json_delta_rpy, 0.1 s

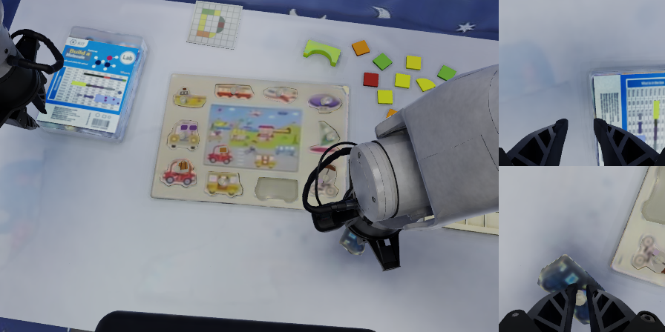R 250 -154 84, 0 0 -100, 96 29 0, 10. L 379 333 104, 0 0 -100, 98 -18 0, 24. Camera 81 -4 794, 33 2 -94, 7 -100 0

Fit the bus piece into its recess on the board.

{"right": {"position": {"x": 0.2, "y": -0.1, "z": -0.6}, "grip": 0.00}}
